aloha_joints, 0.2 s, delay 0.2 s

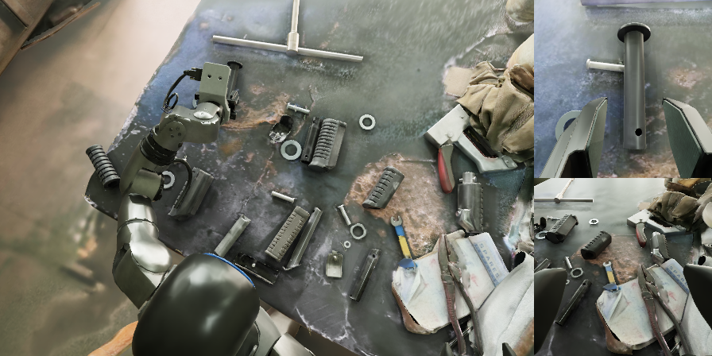R joints 47 -70 -101 6 55 48 85, 163 -346 226, 84 47 -29, 48 -88 -4, 82. L joints -51 49 -3 1 -103 60 76, 374 233 56, 69 25 -68, 33 -94 -1, 38. Camera 97 -35 857, 20 12 -97, 51 -86 0
[-0.883, 0.850, -0.045, 0.012, -1.795, 1.047, 1.332, 0.47, 0.820, -1.214, -1.763, 0.098, 0.951, 0.846, 1.487, 1.00]

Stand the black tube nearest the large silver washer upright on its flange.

[-0.961, 0.838, -0.086, 0.192, -1.842, 1.100, 1.326, 0.47, 0.820, -1.214, -1.763, 0.098, 0.951, 0.846, 1.487, 1.00]
